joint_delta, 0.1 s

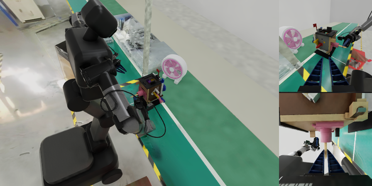R joints -17 -57 65 -73 -1 -68 27, 220 -102 127, 18 98 1, 0 1 -100, 8. L joints -17 87 -80 -131 -113 33 -60, 235 112 199, 55 -79 -28, -81 -58 2, 18. Camera -130 -892 1081, 31 62 -73, 90 -43 1

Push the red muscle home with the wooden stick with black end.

R511496502493501501493492 L500500500500500500500501
